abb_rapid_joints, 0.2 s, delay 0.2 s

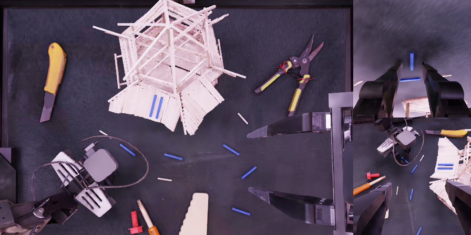R joints -27 -28 25 37 45 -41, 98 -100 350, -3 85 -52, 100 -1 -7, 57. L joints -2 0 54 49 25 -88, 48 165 16, 29 -33 -90, 75 67 0, 29. Camera 146 -8 698, 2 1 -100, -1 -100 -1
T_ROB_R: MoveAbsJ [-27.1,-28.2,24.6,36.9,44.8,-40.6], vmax, fine, tool0;
T_ROB_R: g_MoveTo 56.5;
T_ROB_L: MoveAbsJ [-2.1,0.1,53.8,49.0,24.6,-88.0], vmax, fine, tool0;
T_ROB_L: g_MoveTo 29.1;

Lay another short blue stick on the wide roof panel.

T_ROB_R: g_MoveTo 57.1;
T_ROB_L: MoveAbsJ [-2.6,1.5,54.0,49.3,24.3,-88.5], vmax, fine, tool0;
T_ROB_L: g_MoveTo 30.2;
